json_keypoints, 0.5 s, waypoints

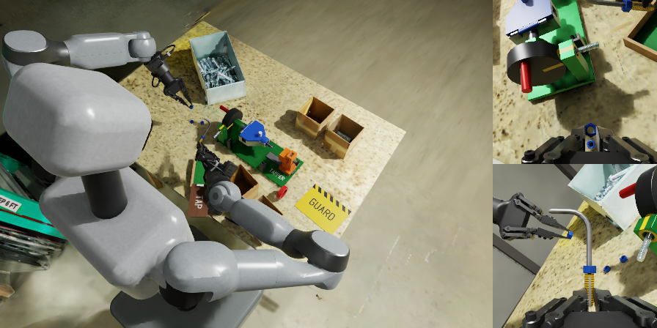R 393 172 131, 45 84 -31, 49 -52 -70, 10. L 499 324 142, 16 -52 -84, -93 19 -30, 14. Camera -47 -406 1143, 41 33 -85, 63 -77 0
{"right": {"points": [339.3, 71.0, 168.4, 385.6, 179.4, 141.7, 400.3, 163.9, 120.8]}, "left": {"points": [478.9, 386.5, 242.2, 482.8, 327.0, 136.6, 514.5, 320.5, 146.9]}}

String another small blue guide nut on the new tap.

{"right": {"points": [338.5, 70.9, 167.2, 387.4, 176.9, 137.5, 397.2, 166.6, 123.5]}, "left": {"points": [394.8, 320.7, 304.9, 428.7, 237.9, 224.4, 445.7, 237.0, 234.9]}}
